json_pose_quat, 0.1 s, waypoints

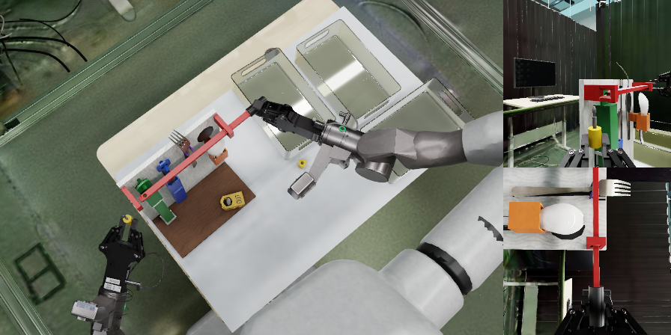R 419 -243 303, 90 43 -1, 1 1 100, 18. L 414 99 243, 55 -76 35, -81 -58 1, 15. Camera 109 34 1206, 23 -20 -95, -64 -77 0
{"right": {"position": [0.419, -0.243, 0.303], "rotation": [0.376, 0.377, 0.603, 0.594], "gripper": 0.018}, "left": {"position": [0.414, 0.099, 0.243], "rotation": [0.380, 0.509, -0.256, 0.728], "gripper": 0.015}}

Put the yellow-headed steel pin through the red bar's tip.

{"right": {"position": [0.419, -0.237, 0.303], "rotation": [0.379, 0.382, 0.596, 0.596], "gripper": 0.000}, "left": {"position": [0.414, 0.100, 0.243], "rotation": [0.380, 0.511, -0.261, 0.725], "gripper": 0.000}}
